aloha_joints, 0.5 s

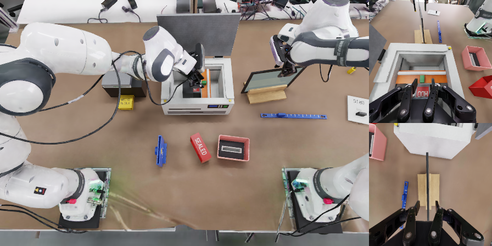R joints 50 -1 -34 -133 -2 134 -80, 489 -385 191, 1 0 -100, 99 13 1, 45. L joints -12 34 -36 -109 -18 158 65, 460 -29 147, -4 -54 -84, -100 2 3, 40. Camera -14 35 938, 32 2 -95, 0 -100 -2
[-0.210, 0.596, -0.634, -1.900, -0.323, 2.756, 1.141, 0.48, 0.879, -0.010, -0.595, -2.324, -0.028, 2.343, -1.404, 0.54]

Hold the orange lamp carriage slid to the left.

[-0.273, 0.635, -0.580, -1.864, -0.281, 2.792, 1.122, 0.47, 0.879, -0.010, -0.595, -2.325, -0.028, 2.343, -1.404, 0.54]
